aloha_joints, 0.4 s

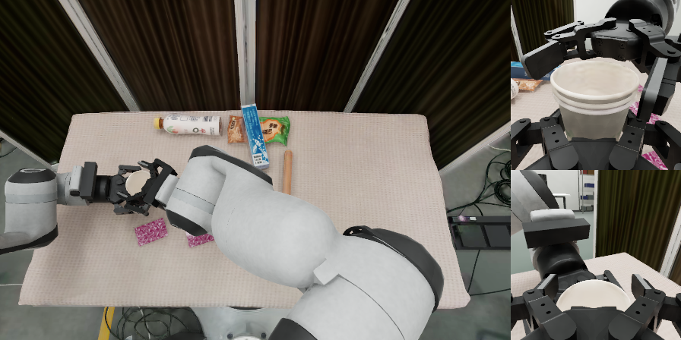R joints 27 36 20 -108 147 143 142, 490 336 155, 38 89 -24, 92 -38 3, 85. L joints 49 38 -17 -118 -54 98 108, 483 300 95, 13 -97 -22, -99 -13 0, 55. Camera 214 4 914, 39 1 -92, 6 -100 1
[0.857, 0.664, -0.295, -2.060, -0.950, 1.717, 1.883, 0.65, 0.478, 0.624, 0.348, -1.883, 2.571, 2.494, 2.486, 1.00]

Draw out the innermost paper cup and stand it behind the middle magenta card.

[0.857, 0.664, -0.295, -2.059, -0.950, 1.718, 1.883, 0.65, 0.476, 0.624, 0.348, -1.889, 2.573, 2.481, 2.487, 0.79]
